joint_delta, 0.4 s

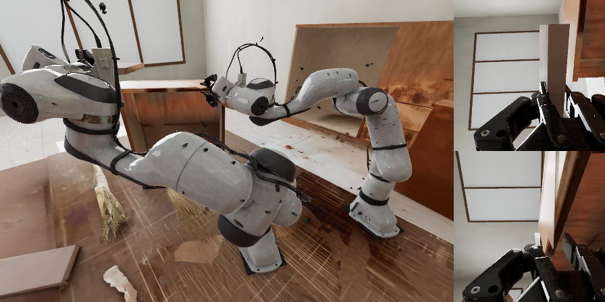R joints 49 28 35 -73 -111 123 6, 380 457 614, 90 43 0, 0 0 -100, 32. L joints -14 -62 61 -103 -25 122 -24, 216 799 722, 99 -12 0, 0 0 -100, 21. Camera -522 578 823, 83 -21 -51, -25 -97 0

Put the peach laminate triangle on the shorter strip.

R463367507354558521535501 L517496485471495515500479
